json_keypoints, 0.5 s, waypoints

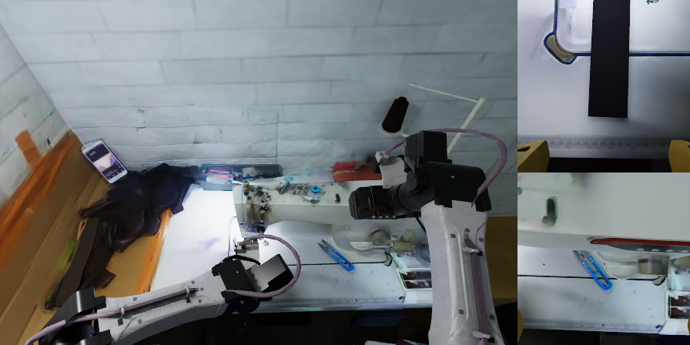R 279 -279 310, 48 2 -88, 4 -100 0, 94. L 196 29 116, 52 2 -86, 2 -100 -1, 67. Camera -85 0 821, 68 -1 -73, -3 -100 -1
{"right": {"points": [220.9, -280.7, 415.4, 276.6, -221.9, 310.1, 280.6, -335.8, 310.3]}, "left": {"points": [133.8, 26.9, 219.0, 196.5, -14.2, 115.6, 195.2, 72.9, 116.9]}}

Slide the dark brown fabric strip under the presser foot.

{"done": true}
